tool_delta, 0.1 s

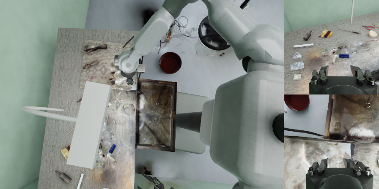R -76 933 237, -5 100 -1, 5 0 -100, 43. L -4 795 -312, -73 62 29, 38 1 92, 60. Camera 1105, 0 99 15, 100 0 0

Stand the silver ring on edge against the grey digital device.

R500500500500500500501 L494514508505491495476
